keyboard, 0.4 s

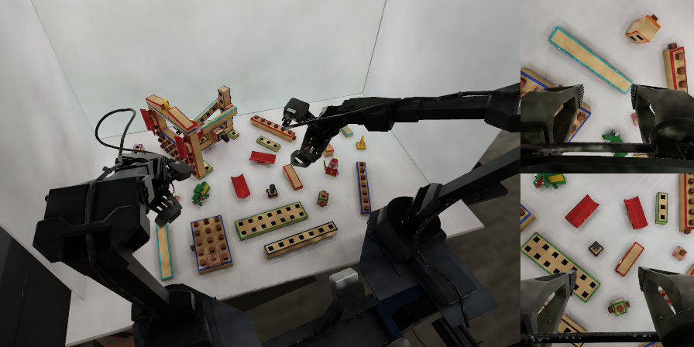R 104 593 576, -36 87 32, 52 -10 85, 68. L -279 666 416, -23 97 -1, -79 -18 58, 51. Camera 828, -1 76 65, 100 1 0

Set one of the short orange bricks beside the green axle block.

L> a63 f34 s1 k17 e23 j8 x1
